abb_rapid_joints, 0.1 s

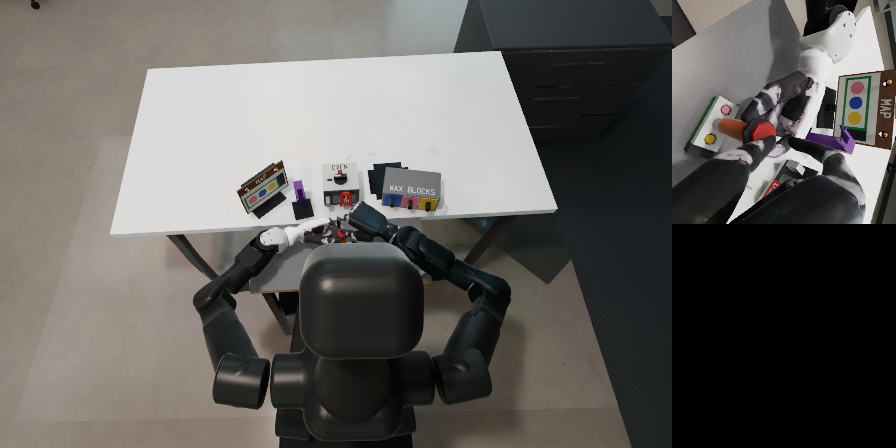R joints -44 -35 49 -15 -24 4 5, 424 14 162, 17 70 -70, 49 56 67, 10, tips 1 97 166, 0 132 176, -12 94 122, -29 102 125, -46 106 121. L joints -42 29 -49 21 -46 -3 -32, 415 10 116, -58 -81 1, 81 -58 -1, 22, tips -2 109 157, -2 157 162, 11 110 106, 31 106 108, 49 108 108. Camera -92 20 1174, 46 0 -89, -2 -100 -1
T_ROB_R: MoveAbsJ [-44.2,-35.4,48.5,-14.6,-23.7,3.9,5.4], vmax, fine, tool0;
T_ROB_R: g_MoveTo 10.2;
T_ROB_R: Set_thumb [0.6,97.4,166.0];
T_ROB_R: Set_index [0.0,131.8,175.8];
T_ROB_R: Set_middle [-12.2,94.0,122.2];
T_ROB_R: Set_ring [-29.1,101.9,125.0];
T_ROB_R: Set_little [-45.5,105.6,120.7];
T_ROB_L: MoveAbsJ [-42.3,29.0,-49.2,20.8,-45.7,-3.3,-31.8], vmax, fine, tool0;
T_ROB_L: g_MoveTo 22.0;
T_ROB_L: Set_thumb [-1.9,109.0,156.6];
T_ROB_L: Set_index [-2.5,156.8,161.7];
T_ROB_L: Set_middle [11.3,109.7,106.2];
T_ROB_L: Set_ring [30.7,106.0,108.0];
T_ROB_L: Set_little [49.2,108.3,107.8];

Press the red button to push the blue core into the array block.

T_ROB_R: MoveAbsJ [-46.8,-38.4,45.6,-18.9,-19.2,6.2,9.9], vmax, fine, tool0;
T_ROB_R: g_MoveTo 8.0;
T_ROB_R: Set_thumb [0.6,97.2,166.1];
T_ROB_R: Set_index [0.0,132.2,176.0];
T_ROB_R: Set_middle [-12.2,94.0,122.1];
T_ROB_R: Set_ring [-29.0,101.9,124.9];
T_ROB_L: g_MoveTo 0.0;
T_ROB_L: Set_thumb [-1.9,108.6,156.7];
T_ROB_L: Set_middle [11.3,109.8,106.1];
